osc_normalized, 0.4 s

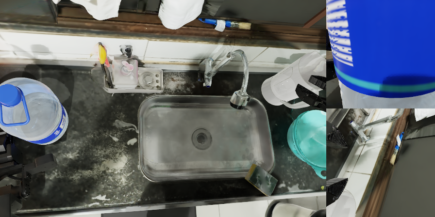R 531 -381 280, 74 40 -54, 49 -87 3, 55. L 466 543 69, 92 23 -31, -30 -7 -95, 13. Camera 297 203 865, 25 -20 -95, -5 -98 19

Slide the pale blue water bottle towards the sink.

[0.001, 0.268, 0.109, 0.118, -0.122, 0.030, -0.06, 0.032, -0.057, 0.000, 0.007, -0.009, -0.021, 0.76]
